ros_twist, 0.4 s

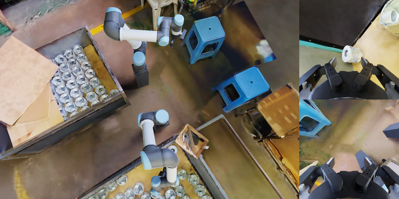R -329 -282 488, 2 1 -100, 68 73 2, 85. L 75 698 138, -72 -52 -46, 14 54 -83, 71. Camera 173 447 1809, -9 -23 -97, -93 36 0

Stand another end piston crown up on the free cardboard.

right_twist: {linear: {x: 0.000, y: 0.000, z: 0.000}, angular: {x: 0.00, y: 0.00, z: 0.00}}
right_gripper: {position: 0.085}
left_twist: {linear: {x: 0.065, y: 0.160, z: -0.007}, angular: {x: 0.88, y: 0.29, z: 0.67}}
left_gripper: {position: 0.055}
